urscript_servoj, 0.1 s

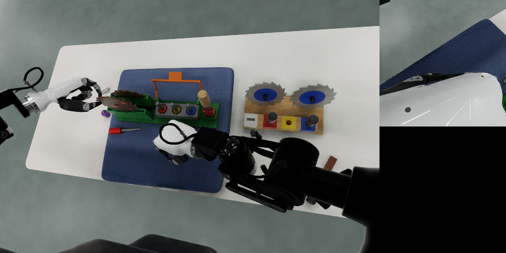R joints 69 -21 1 98 -86 9 -4, 273 58 161, -48 44 -76, 57 81 11, 0, tips -37 136 215, -32 151 203, -40 120 159, -60 125 150, -80 130 142. L joints -61 70 -5 -89 60 -12 -10, 409 267 203, -4 -81 -58, 100 -4 -3, 3, tips 36 135 218, 33 155 206, 41 123 159, 61 128 151, 82 135 145. Camera 228 -136 745, 22 23 -95, 14 -97 -20
servoj([1.2050, -0.3663, 0.0196, 1.7093, -1.4960, 0.1493, -0.0646]) # right
rq_move(255) # right
set_thumb([-0.037, 0.136, 0.215]) # right
set_index([-0.032, 0.151, 0.203]) # right
set_middle([-0.040, 0.120, 0.159]) # right
set_ring([-0.060, 0.125, 0.150]) # right
set_little([-0.080, 0.130, 0.142]) # right
servoj([-1.0656, 1.2287, -0.0869, -1.5578, 1.0526, -0.2148, -0.1737]) # left
rq_move(248) # left
set_thumb([0.036, 0.135, 0.218]) # left
set_index([0.033, 0.155, 0.206]) # left
set_middle([0.041, 0.123, 0.159]) # left
set_ring([0.061, 0.128, 0.151]) # left
set_little([0.082, 0.135, 0.145]) # left

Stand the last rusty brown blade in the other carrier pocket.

set_thumb([-0.036, 0.135, 0.216]) # right
set_index([-0.032, 0.152, 0.203]) # right
servoj([-1.0573, 1.2237, -0.0824, -1.5537, 1.0560, -0.2056, -0.1793]) # left
rq_move(255) # left
